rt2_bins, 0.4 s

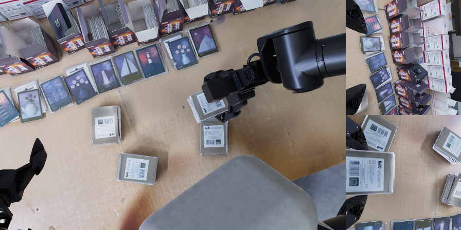R 326 -139 86, 1 40 -92, 100 5 4, 80. L 369 349 234, 77 -19 -61, -25 -97 -2, 92. Camera 187 21 1020, 15 -5 -99, -32 -95 0

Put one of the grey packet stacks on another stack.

0 94 133 128 128 122 106 73 128 128 128 128 128 128 0
